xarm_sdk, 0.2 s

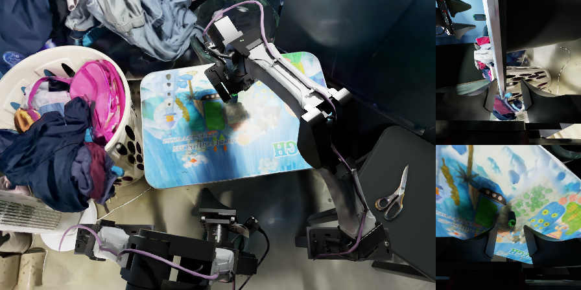R 416 -15 611, 24 18 -95, 58 -81 -1, 64. L 121 59 529, 96 -5 -28, -28 -4 -96, 56. Camera 4 -8 1355, 32 5 -95, 2 -100 -5
right.set_servo_cartesian([416.1, -15.1, 610.8, -179.4, -17.4, 35.5])
right.set_gripper_position(625)
left.set_servo_cartesian([121.4, 59.4, 529.3, -106.3, -3.1, -92.1])
left.set_gripper_position(547)

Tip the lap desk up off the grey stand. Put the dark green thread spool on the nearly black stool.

right.set_servo_cartesian([420.3, -12.6, 614.8, -179.7, -18.7, 35.5])
right.set_gripper_position(615)
left.set_servo_cartesian([126.4, 55.5, 542.5, -102.1, -2.1, -93.7])
left.set_gripper_position(539)
